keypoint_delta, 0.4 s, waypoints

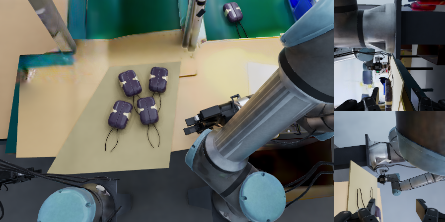R 94 722 204, -95 0 -32, -4 -99 11, 70. L -386 802 72, 98 3 21, -3 100 0, 56. Camera 822, 4 94 34, 100 -4 0

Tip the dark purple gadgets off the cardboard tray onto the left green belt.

R497508496497501501501492503 L502512500502497499497488499
